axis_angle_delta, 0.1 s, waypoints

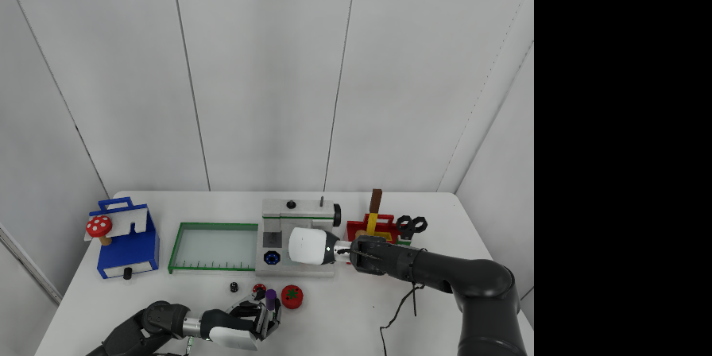R 546 -88 46, 26 0 -96, 3 100 0, 13, tips -57 135 171, -52 171 165, -41 122 106, -59 127 97, -85 124 93. L 374 5 132, 81 -59 -2, -59 -81 -2, 23, tips -6 130 184, -6 174 180, 5 124 115, 24 130 113, 45 130 116. Camera 9 5 828, 74 1 -67, 0 -100 -1

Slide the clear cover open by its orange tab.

right rotation: -0.50 0.87 -0.01 0.9; gripper: 0.6; thumb: 0.0 0.0 0.0; index: 0.0 0.0 0.0; ring: 0.0 0.0 0.0; little: 0.0 0.0 0.0
left position: 0.1 -0.2 0.1; rotation: -0.67 0.32 -0.67 0.4; gripper: 0.0; thumb: 0.0 0.0 0.0; index: 0.0 0.0 0.0
